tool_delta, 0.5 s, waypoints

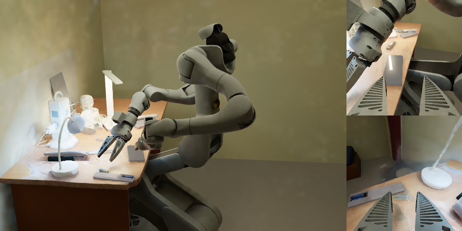R -309 755 1522, -44 57 -69, -84 -1 54, 64. L -121 726 1558, -14 58 81, 98 0 17, 93. Base. Camera 818, 0 34 94, 100 0 0

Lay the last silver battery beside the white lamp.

R418610358473500520502 L500500500500500500501
